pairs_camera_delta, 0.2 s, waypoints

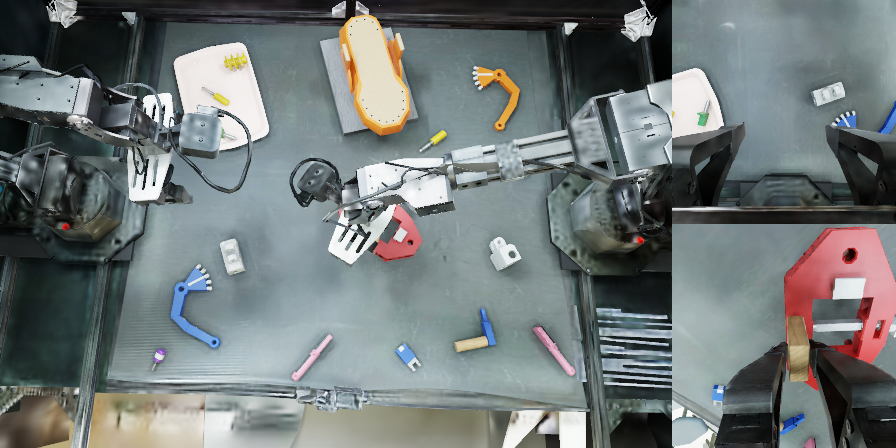R 55 22 871, 2 29 96, 55 -80 23, 14. L -218 -75 788, 31 27 91, -3 96 -28, 69. Camera 937, 1 -28 -96

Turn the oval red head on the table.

R: position x=+5 y=-9 z=+3 rotation rx=+0.4 ry=+2.2 rz=+9.3 grip=-14 | L: position x=+0 y=+0 z=+0
